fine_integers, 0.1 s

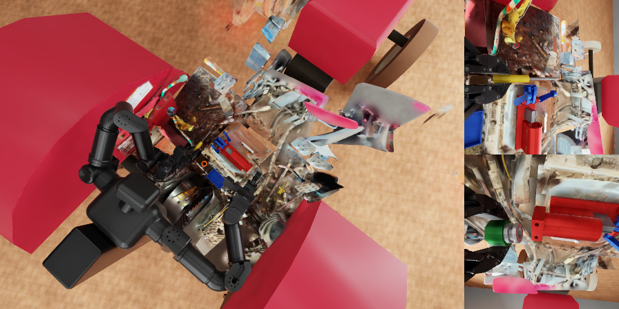R 487 -337 221, 69 4 -72, 72 9 69, 48. L 363 18 257, 70 0 -72, 0 -100 0, 16. Camera 324 -289 1586, 12 10 -99, 66 -76 0
48707,-33734,22130,16759,18635,7148,4813,36305,1769,25658,29088,-57,11813,1600

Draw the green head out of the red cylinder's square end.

49999,-32465,25376,15689,19378,7293,3584,36335,1826,25652,29100,-94,11865,0
